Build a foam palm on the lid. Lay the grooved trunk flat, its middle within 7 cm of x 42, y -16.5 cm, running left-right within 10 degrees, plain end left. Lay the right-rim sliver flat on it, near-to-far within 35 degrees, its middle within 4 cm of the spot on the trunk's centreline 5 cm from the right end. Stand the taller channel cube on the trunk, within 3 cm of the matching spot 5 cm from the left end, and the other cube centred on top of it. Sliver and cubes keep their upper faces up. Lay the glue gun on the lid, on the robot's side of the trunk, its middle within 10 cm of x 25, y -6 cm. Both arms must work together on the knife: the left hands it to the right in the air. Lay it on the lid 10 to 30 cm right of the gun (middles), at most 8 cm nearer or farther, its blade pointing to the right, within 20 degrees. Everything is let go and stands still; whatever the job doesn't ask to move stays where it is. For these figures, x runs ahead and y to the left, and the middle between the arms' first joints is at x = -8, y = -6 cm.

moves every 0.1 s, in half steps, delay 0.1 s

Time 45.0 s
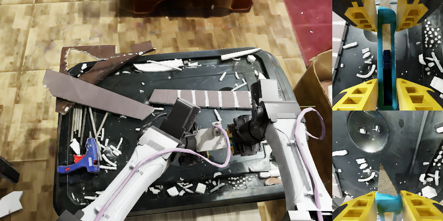C563 R544694322474596511517516403026 L525691318554581522516515403023

R501496504
R501498504
R501498504
R501496504
R501498504
R501498504
R501498504
R501498504
R501496504
R501498504
R501498504
R501498504
R501496504
R503498503
R501498504
R501498504
R501496504
R501496504
R501498504
R501498504
R501498504
R501496504
R501496504
R501498504 L500500500500502500534
R501496504 L500500500500500500534
R501496504 L498500501500500500521
R501494502 L497502503
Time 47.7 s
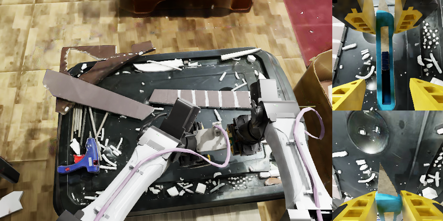C563 R545695322475596511517516403026 L526691318555581521516514402055

R500492500 L495502504
R500492500 L494502505
R500492500 L486490502500490503500
R500492500 L475478498498482504500
R511498501496504501500 L454462489494468502500
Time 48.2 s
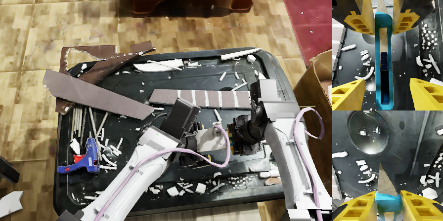C563 R545695322475596511517516403026 L526690317556581520516514402055

R524504501490508501500 L435452482490454503500
R541518502482516500500 L416466475487446506500
R557532496470522499500 L400492469481440508500
R556542492470522499500 L390530463475438511500
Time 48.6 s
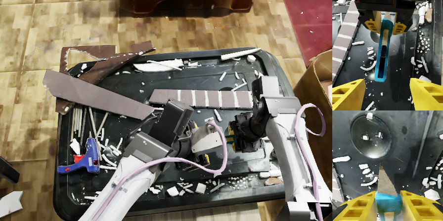C563 R547696324475596509514513402026 L521679314556578528531511406055

R545542488476518499500 L392550463473440512500
R528532484483512499500 L410552471479450512500
R518526484490506501500 L424544478483456511500
R514528486493504501500 L430538483486462512500
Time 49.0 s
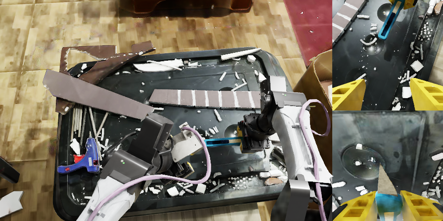C563 R553702325477597502507503400026 L509681308549581532552503415055

R514534486493504501500 L435536485488466510500
R512536487493504501500 L439536487489470512500
R512532487493504501500 L447536487491472511500
R511524488494502500500 L455534491492478512500
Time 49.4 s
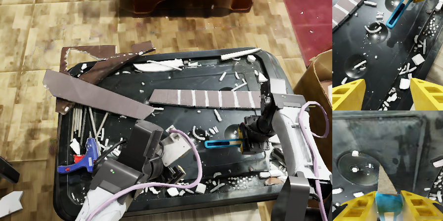C563 R554705324477597501506502400026 L503682305545582535562499422055

R510522487 L458532491492480512500
R510526487 L458530494493480511500
R508530485493502501500 L457532492492480512500
R508530485494502502500 L455532491492480512500
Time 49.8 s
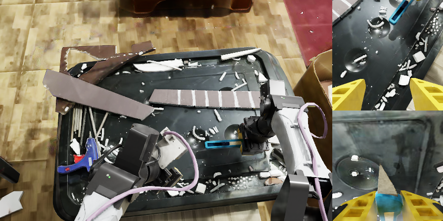C563 R555707325477597501506503400026 L500682304543583536566498425055

R508528485494502502500 L457532492492482512500
R508522485496502501500 L462532493493484511500
R507516486 L468530496495486512500
R507512486494502502500 L472528498495488512500
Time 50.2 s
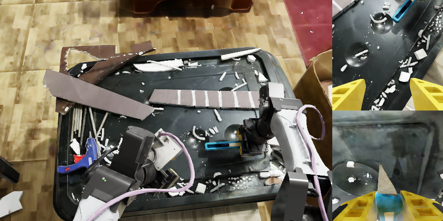C563 R555710325477597501506503400026 L498683303542583536569497428056

R508510485494502502500 L473528499495490512500
R508510485494502502500 L473528499495490512500
R508510485494502502500 L473526499495490512500
R505510485494502502500 L473526499496490511500
R505510485494502502500 L473526499496490511500
R505510485494502502500 L474526501496490511500
R505510485493502501500 L474526501496490511500
R504510483493502501500 L474526501496490511500
R504510483493502501500 L474526501496490511500
R505510485493502501500 L474526501496490511500
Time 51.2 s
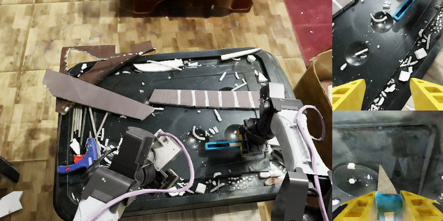C563 R555710325477597502505503400026 L498683303541584536570496429056

R504510483493502501500 L479522500496492511500
R504510483494500502500 L484514500498494507500
R504510483494502502500 L492508499
R504510483493502501500 L494508500
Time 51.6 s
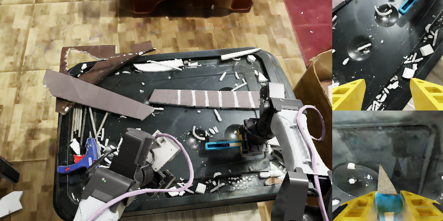C563 R555710325477597502505503400026 L495686303537585537572498431056

R504510483493502501500 L496506498
R504510483493502501500 L497504500
R504510483493502501500 L497504500
R504510483493502501500 L497504500
R504510483494500502500 L497504500
R505506488 L497504500
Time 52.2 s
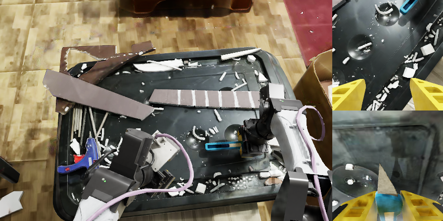C563 R555711324477597501505502400026 L495686303536586537573499431056

R504504492 L497504500
R500500494
R500500494
R500500494
R500500494
R500506494
R500510494
R499516496
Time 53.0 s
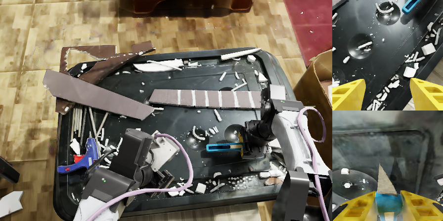C563 R556711323477597500504501400026 L494686303536586537573499432056

R499518498
R498518501
R500516503
R500516503
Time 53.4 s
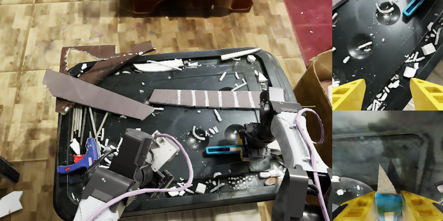C563 R556714322477597498504499400026 L494686303536586537573499432056

R500500500500500500500
hold
R500498500
R500496500
R500494500
R500492500
R500492500
R500492500500500500527
R500492500500500500527
R500494503502500499517
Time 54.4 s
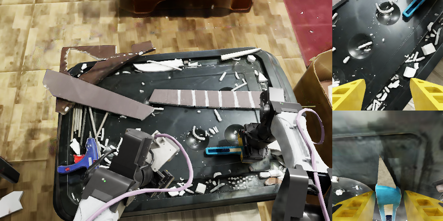C563 R556714322476597498504499400043 L494686303536586537573499432056

R501494504
R501494504
R501494504
R501476504
R502456506
R505440506508484494500
R506428508513470491500
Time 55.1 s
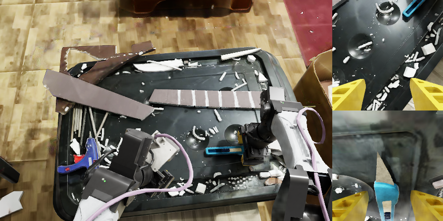C563 R556711322477597497505498400052 L494686303536586537573499432056

R511426504515458487500
R515422503518450484500
R524428506523448483494
R529436509523446483494
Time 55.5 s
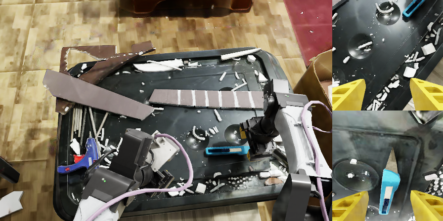C563 R558705323482598498521502402051 L494686303536586537573499432056

R536448511523444483489
R542454519523444483489
R552458521524444482489
R557458527524444482489
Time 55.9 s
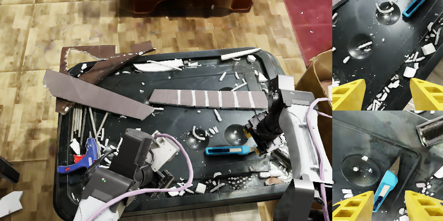C563 R563701324488599501545506411036 L494686303536586537573499432056

R559460529526442481489
R558462535528442481493
R558466535528442481500 L513506497500494500494
R558464537528442481500 L526510494498488501494
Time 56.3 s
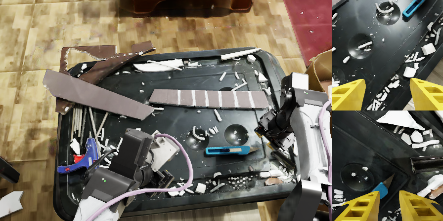C563 R571700326493600505567508426024 L494686303536586537573499432055

R558464540528442481500 L552516490498474501491
R556462544530442480500 L572518492502462499494
R553466544530442480500 L578520496504450499500
R552470543530442480500 L576522503506440498500
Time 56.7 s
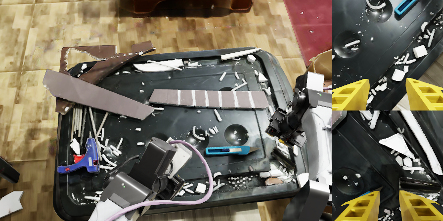C563 R580699329497599512585509449024 L505691297530589536579498438045

R535470536524456485500 L546510514507450496500
R535474536524458485500 L542506519509448495500
R534476534524458485500 L544500521510448494500
R528478534524464488500 L545496516510458494500
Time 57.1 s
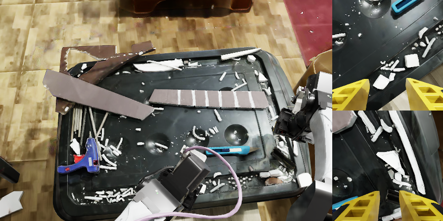C563 R586698332500598519594507468024 L512698296518590539590501457045

R529484531522466489500 L546496514512464492500
R525490529519468492500 L537492519513466491500
R522492526518470493500 L537494519512470492500
R519494526516474494500 L536494517512474492500
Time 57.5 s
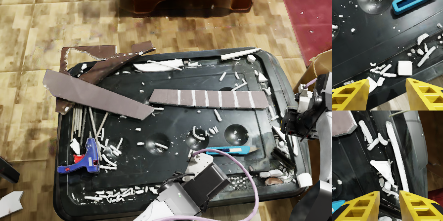C563 R590698334502597523598503479024 L517701295512590542595502468045

R512498524515478496500 L530492517512478492500
R507500520512482498500 L526486518512484492500
R506504519513482500500 L524486516510486494500
R507506520513482500500 L524486516510486494500
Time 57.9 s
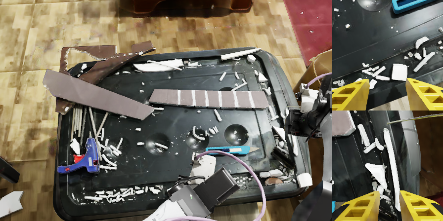C563 R593698335503596527599501488024 L519704295509590543597502477045

R510508521513482500500 L527490514509486495500
R508506522513482500500 L526492512509488495500
R505504522513484500500 L522488513509490495500
R500504518508488501500 L517484514509492495500
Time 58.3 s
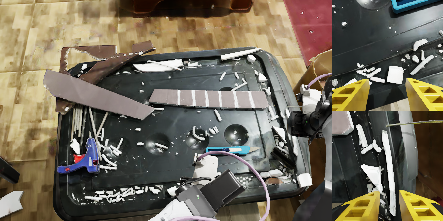C563 R595699336502596529600499494024 L521706295507590544598502481045

R497502518508492501500 L516480515509494495500
R496500517508494504500 L516480515509496495500
R496498517508494504500 L514480514510498497500
R496498517508496504500 L514480514510498497500
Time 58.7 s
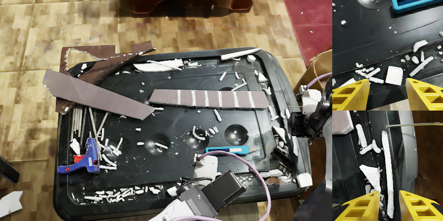C563 R595699336502596529600499497024 L521706295506590544599501483045

R496498517508496504500 L514480514509498498500
R497498515508496504500 L513480512509498498500
R497498515508496504500 L513482512509498498500
R497498515508496504500 L512482511509498498500
R497498515508496504500 L512482511509498498500
R497498515508496504500 L512482511507498496500
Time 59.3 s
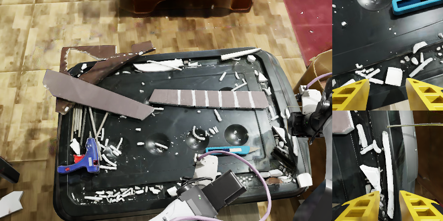C563 R595699336502595530600499498024 L522705295506589545599501484045

R498500513507498502500 L512482511507498496500
R498500510 L512482511507500496500
R498502504 L512482511507500496500
L512482511507500496500
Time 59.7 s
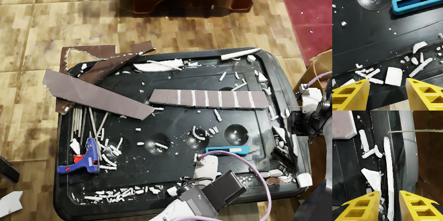C563 R595699338501595533600500498024 L522705295506589545599501484045

L512482511507500496500
L512482511507498496500
L512484511506498498500
L508486509506500498500
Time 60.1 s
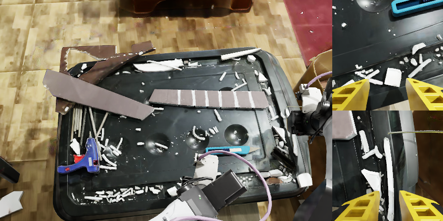C563 R595699338501594533600500498024 L522705296507589545599501484045

L506490508
L504492505
L504494505
L504494505
L504494505
L503494503
L504498502
L506504500
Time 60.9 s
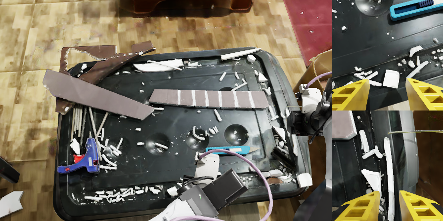C563 R595699338501594533600500498024 L523704296508588546599500484045

L504506499
R500504500 L503512497
R501510502 L502520496
R501512502 L499522496
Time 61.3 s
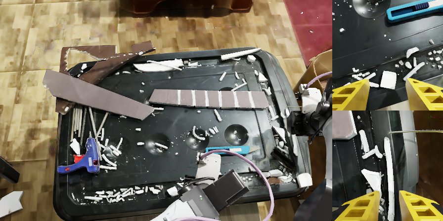C563 R595699338501594533600500498024 L524704296509587548599499483045

R503514500500498500500 L496528493
R504516502 L494530492
R504514502 L495526494
R506516500 L493528495
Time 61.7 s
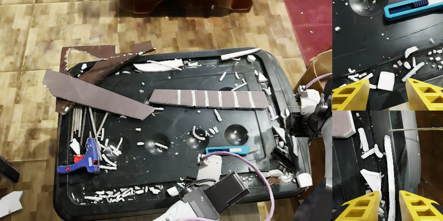C563 R594701338500595533600500499024 L525706296509587548599499483045

R507516502 L495528497
R507514502 L493526495
R507514502 L493528495
R508516501 L493528495
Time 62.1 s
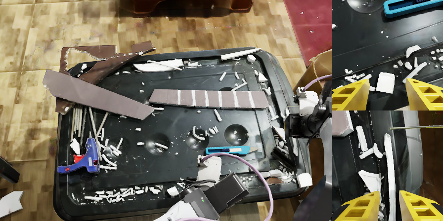C563 R594704338500595532600501499024 L525708296509587548599499483045

R507514499 L493526495
R507516499 L492528494
R506516500 L493528495
R507514502 L493526495
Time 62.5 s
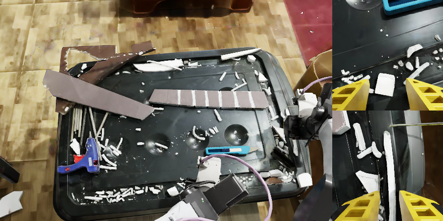C563 R595706337500595533600501499024 L525710296509587548599499483045

R507516502 L492522496
R507516502 L492516496
R506514500 L490514495
R506508500 L490514495
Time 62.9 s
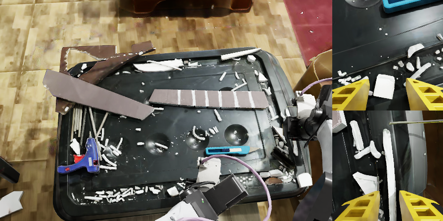C563 R595708338500595533600501499024 L525711296510587548599498483045

R506504500 L489514493
R506502500 L489514493
R506502500 L490514495
R504502499 L490514495
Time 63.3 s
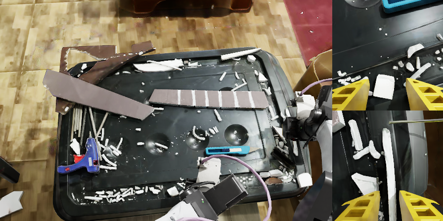C563 R595709338500594533600500499024 L525711296510587548599498483045

R504502499 L490514495
R504502499 L490514495
R504502499 L489514493
R504502499 L490512495
R504502499 L495508497
R504502499 L497504497
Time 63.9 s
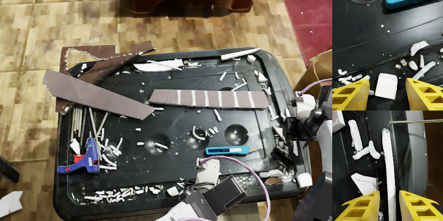C563 R595709338500594533600500499024 L524712296508588548599499484045

L497504497
L497504497
L497504497
L497504497
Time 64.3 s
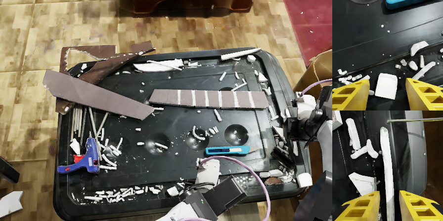C563 R595709337500595533600500499024 L524712296508587548599500484045

L497504497
L496504498
L496504498
L497504497
L497504497
L497504497
L497504497
L497504497
L497504497
L497504497
R500498500500500500495 L497504497498500501495
R500498500500500500495 L497504497498500501495
R500498500500500500492 L497502497498500501492
R500498500500500500492 L497502497497500503492
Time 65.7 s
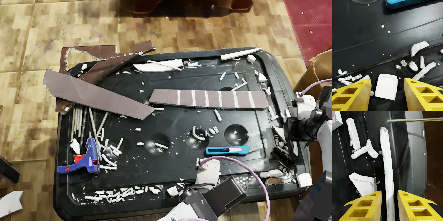C563 R595709338500595533600500499018 L524713296508587548599499484040

R500498500500500500493 L497502497497500503492
R500498500500500500495 L497502497498500501492
R500498500500500500495 L497500497497500503492
R500498500500498500495 L497500497498502501492
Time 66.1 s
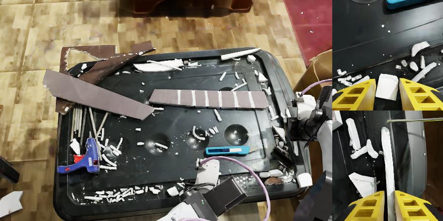C563 R595709338500595533600500499012 L524713296508587548599500485028

R500498500500500500495 L497500497498502501492
R500498500500500500506 L497500497498502501492
L497500497498500501492
L497500497498500501492
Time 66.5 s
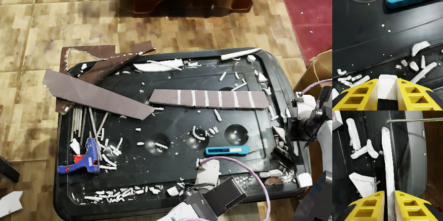C563 R595709338500595533600500500012 L524713296508587548599500485021

L497500497498500501495
L497500497498500501495
R500480500 L497480497498500501506
R500462500 L497460497
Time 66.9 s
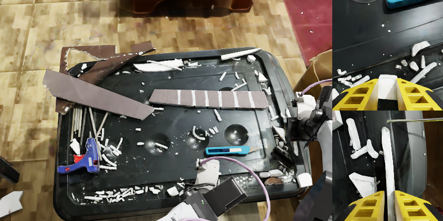C563 R595709337500595533600500500012 L524713296508587548599500485021

R483438517 L489436525
R466418531502502499500 L483412551
R447432545 L478418576
R428462548497506500500 L476432589502504493500
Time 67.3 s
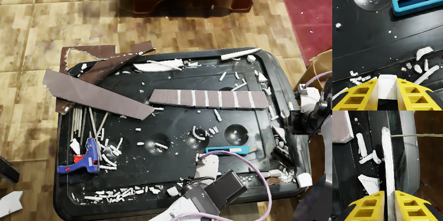C563 R594700341500594535600500500012 L522708299504588547599503486021

R425492545493508501500 L479450586502508493500
R450508527490510501500 L491464560502510493500
R456504529492512499500 L498470565502512493500
R456494538496512498500 L497474574502510493500
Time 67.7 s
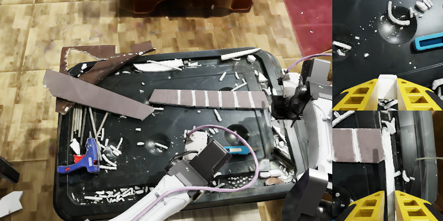C563 R582697349498594533600502500012 L515703312504588547599503487021

R446490551499512496500 L495472590504510492500
R451494539499510496500 L497468576506508492500
R456500532497510497500 L498466575506508492500
R465504530497512497500 L499466582506510492500
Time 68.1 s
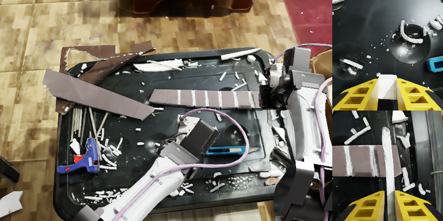C563 R574696356499594534600502499012 L511703321503589545599503487021

R461502538499510496500 L495466596505508490500
R469502529499508496500 L491470579506506492500
R471504522497506497500 L490470574505508493500
R479506515496508495500 L491470576505510493500
